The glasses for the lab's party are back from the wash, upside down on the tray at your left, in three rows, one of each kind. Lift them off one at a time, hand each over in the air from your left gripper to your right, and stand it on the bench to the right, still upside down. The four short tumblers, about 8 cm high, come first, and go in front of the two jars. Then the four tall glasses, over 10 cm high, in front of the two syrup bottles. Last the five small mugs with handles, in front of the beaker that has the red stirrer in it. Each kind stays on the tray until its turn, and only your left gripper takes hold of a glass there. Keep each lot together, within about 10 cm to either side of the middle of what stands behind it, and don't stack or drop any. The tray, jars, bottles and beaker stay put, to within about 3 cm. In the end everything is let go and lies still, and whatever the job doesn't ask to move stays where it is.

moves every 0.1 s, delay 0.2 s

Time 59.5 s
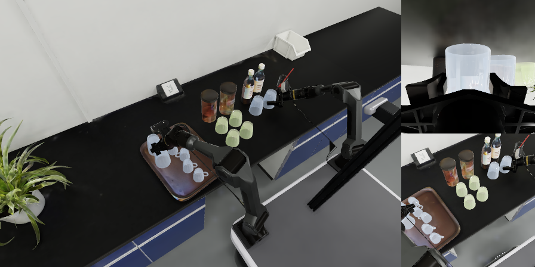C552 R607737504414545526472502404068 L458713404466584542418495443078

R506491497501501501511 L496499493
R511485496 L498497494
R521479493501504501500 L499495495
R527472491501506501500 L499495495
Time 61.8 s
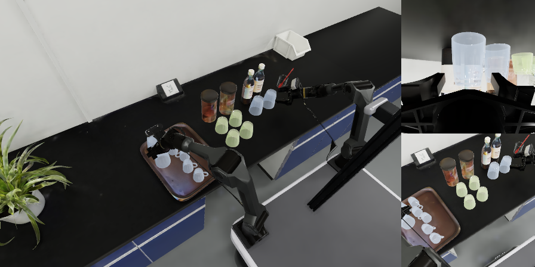C552 R618728500416544533464502407084 L454716402466585540422497438078

R485477480506496500500 L497525505497501497491
R479475472506494500500 L499519504498501498491
R471478460506490499500 L500511502499501499460
R467481453506489498500 L499506502499501499460
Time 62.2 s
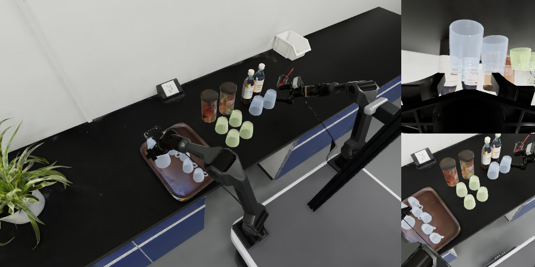C552 R615720496415541533467507406084 L452722403468587537422498438070

R465485447505487498500 L500501501500500500460
R464489445505487497500 L501497501501500501460
R465491444506487497500 L502483500502500503460
R466492444507486497500 L503470499504500505490
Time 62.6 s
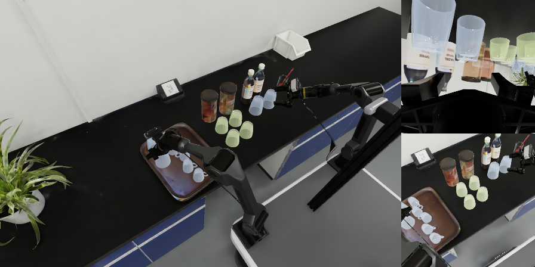C552 R604712479411539522482514403084 L452723404469587537421498438058

R467492445507486498500 L509452500506502508490
R467492445507485499500 L516439502507504511490
R467493446507485499500 L532439508505511512490
R466494446508485500500 L545443515503516512490
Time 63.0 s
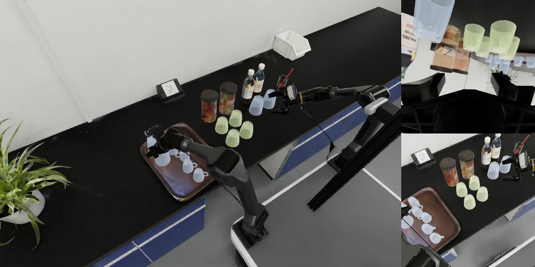C552 R592707459408538508501524403084 L454712402464584541421496438058

R466494446508485500500 L562455520500523511490
R466494446508485500500 L572464523498527511490
R468495449507486501500 L579471522497531512490
R469494453507486501500 L581475521497532512490
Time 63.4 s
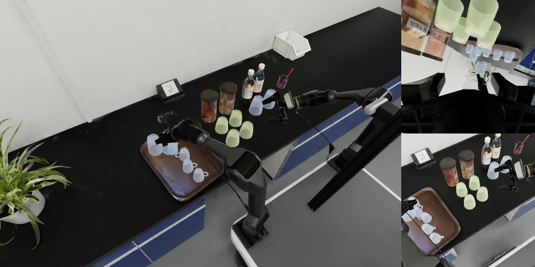C552 R581702440407536493520533408084 L474695406465579550410487458058

R473493462506489502500 L582478518497534513490
R476494470506491502500 L583481516498535513490
R482498481504495501500 L584486514497537513490
R486500489503497500500 L584491512497538513490
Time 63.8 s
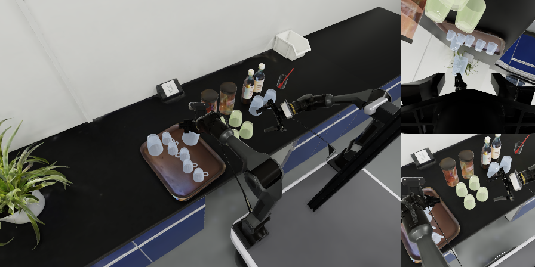C552 R573699424408534479534540415084 L503686410476577559404474495058

R490503498 L584497511497539513490
R492504503 L585501509497540513490
R493505505 L584507508496541513490
R493506505500502498500 L583512507495541512490
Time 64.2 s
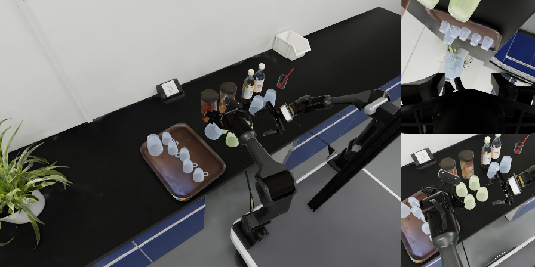C552 R571698420409533476537543418084 L532683410492577563417460539058

R494506505500502498500 L572515505495537510490
R494506504500502498500 L563516504496532509490
R495506504 L546515504497523506490
R497504503 L531514505497515503490
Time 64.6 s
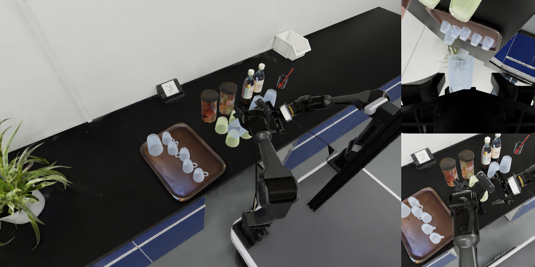C552 R570698420409534477537543418084 L556685408509580559448453571058

R498502502 L517513506497508501490
L509512507498504500490
L506512508
L505511508
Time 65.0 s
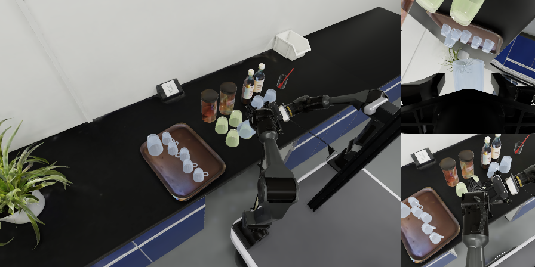C552 R570699421409535478537543417084 L563685407513581557460452578058

L505511508
L505511508
L504509508
L502506506
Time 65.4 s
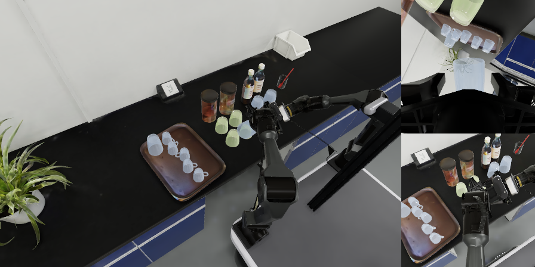C552 R569699421409535478537542417084 L564687407513582556460453579058

L501502503
hold
hold
hold
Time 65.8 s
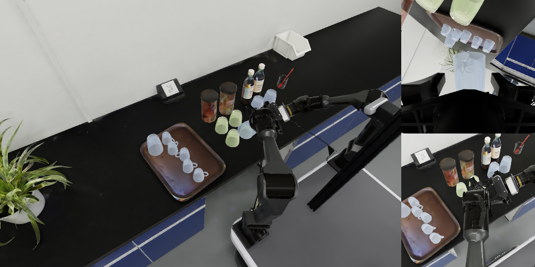C552 R569699421409535478537542417084 L564688409514582556460453579058

R489499494501497501500
R479497488501495502500
R472497483502493502500
R471497480502492503500
R478498485502494502500
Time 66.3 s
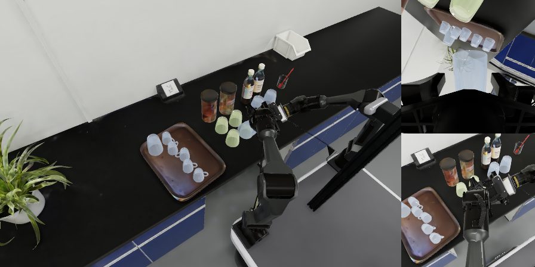C552 R565699420409534475539543419084 L564688409514582556460453579058

R486498490501496501500
R494498496501498501460
R499497499501499501460
R501497500501500501460
